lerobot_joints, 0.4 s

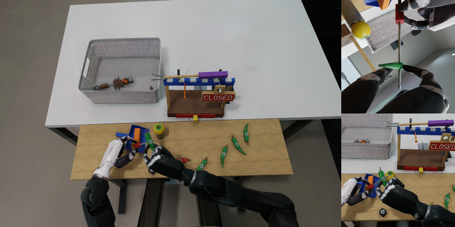R joints -33 -19 60 -20 -122 7 4, 383 71 175, 89 41 -20, -26 82 50, 14, tips 2 94 165, 2 130 184, -10 96 122, -27 101 119, -48 106 117. L joints -7 0 16 -24 38 8 -44, 413 134 95, 33 -81 -49, 93 17 33, 15, tips -4 106 163, -3 143 171, 7 109 114, 24 112 115, 42 111 114. Camera 146 -12 862, 45 2 -89, -4 -100 -4
{"right_j1.pos": -33.0, "right_j2.pos": -19.5, "right_j3.pos": 60.0, "right_j4.pos": -20.5, "right_j5.pos": -122.5, "right_j6.pos": 7.4, "right_j7.pos": 3.9, "right_grip.pos": 16, "right_thumb_x.pos": 2.5, "right_thumb_y.pos": 94.2, "right_thumb_z.pos": 165.3, "right_index_x.pos": 1.5, "right_index_y.pos": 130.2, "right_index_z.pos": 183.8, "right_middle_x.pos": -10.4, "right_middle_y.pos": 95.9, "right_middle_z.pos": 121.6, "right_ring_x.pos": -27.3, "right_ring_y.pos": 101.2, "right_ring_z.pos": 119.4, "right_little_x.pos": -47.9, "right_little_y.pos": 105.7, "right_little_z.pos": 117.2, "left_j1.pos": -7.0, "left_j2.pos": 0.3, "left_j3.pos": 16.0, "left_j4.pos": -24.2, "left_j5.pos": 37.8, "left_j6.pos": 7.5, "left_j7.pos": -44.1, "left_grip.pos": 16, "left_thumb_x.pos": -4.1, "left_thumb_y.pos": 106.4, "left_thumb_z.pos": 162.6, "left_index_x.pos": -2.9, "left_index_y.pos": 143.5, "left_index_z.pos": 170.8, "left_middle_x.pos": 6.6, "left_middle_y.pos": 109.4, "left_middle_z.pos": 114.1, "left_ring_x.pos": 24.3, "left_ring_y.pos": 112.2, "left_ring_z.pos": 115.2, "left_little_x.pos": 42.3, "left_little_y.pos": 110.8, "left_little_z.pos": 113.8}

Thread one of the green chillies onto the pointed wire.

{"right_j1.pos": -31.2, "right_j2.pos": -17.2, "right_j3.pos": 59.0, "right_j4.pos": -17.5, "right_j5.pos": -123.8, "right_j6.pos": 6.9, "right_j7.pos": 2.0, "right_grip.pos": 0, "right_thumb_x.pos": 2.5, "right_thumb_y.pos": 94.2, "right_thumb_z.pos": 165.3, "right_index_x.pos": 1.5, "right_index_y.pos": 130.0, "right_index_z.pos": 183.8, "right_middle_x.pos": -10.4, "right_middle_y.pos": 95.9, "right_middle_z.pos": 121.6, "right_ring_x.pos": -27.2, "right_ring_y.pos": 101.2, "right_ring_z.pos": 119.3, "right_little_x.pos": -47.9, "right_little_y.pos": 105.7, "right_little_z.pos": 117.2, "left_j1.pos": -7.2, "left_j2.pos": 0.4, "left_j3.pos": 15.8, "left_j4.pos": -24.0, "left_j5.pos": 37.5, "left_j6.pos": 7.3, "left_j7.pos": -44.3, "left_grip.pos": 0, "left_thumb_x.pos": -4.2, "left_thumb_y.pos": 106.3, "left_thumb_z.pos": 162.7, "left_index_x.pos": -2.9, "left_index_y.pos": 143.3, "left_index_z.pos": 170.8, "left_middle_x.pos": 6.6, "left_middle_y.pos": 109.4, "left_middle_z.pos": 114.1, "left_ring_x.pos": 24.3, "left_ring_y.pos": 112.2, "left_ring_z.pos": 115.2, "left_little_x.pos": 42.3, "left_little_y.pos": 110.8, "left_little_z.pos": 113.8}
